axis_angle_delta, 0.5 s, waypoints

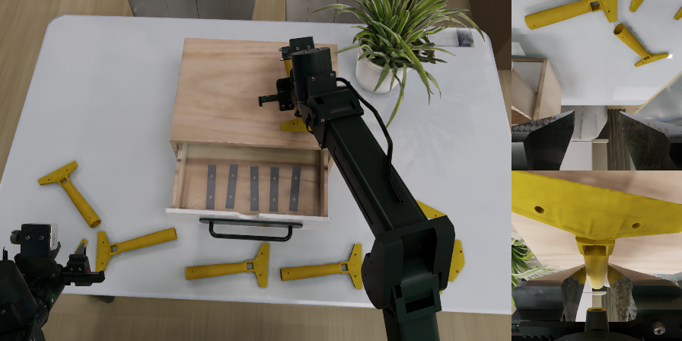R 644 -90 248, 68 11 -72, -16 99 0, 25. L 313 318 235, 74 0 -67, 1 100 1, 44. Camera 154 -14 969, 39 1 -92, 1 -100 -1

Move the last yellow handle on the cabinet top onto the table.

right position: -1.0 -0.5 2.0; rotation: 0.33 -0.84 0.43 0.4; gripper: 1.2
left position: 0.1 0.0 -0.1; rotation: 0.63 -0.08 -0.77 0.1; gripper: 4.4
